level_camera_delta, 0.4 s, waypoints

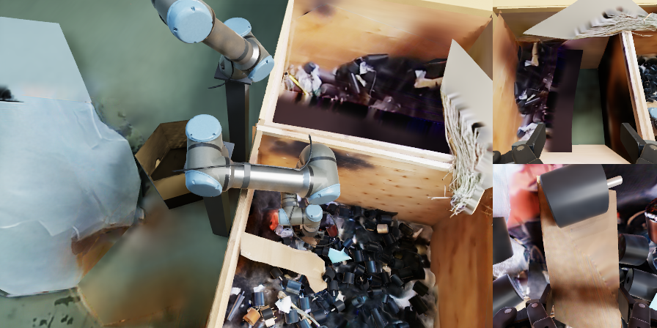R 311 1892 517, 7 99 -10, 99 -8 -15, 74. L 342 882 1094, 47 88 -11, -23 0 -97, 87. Camera 2229, 0 90 44, 100 0 0

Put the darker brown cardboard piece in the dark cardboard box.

R481344473501528505460
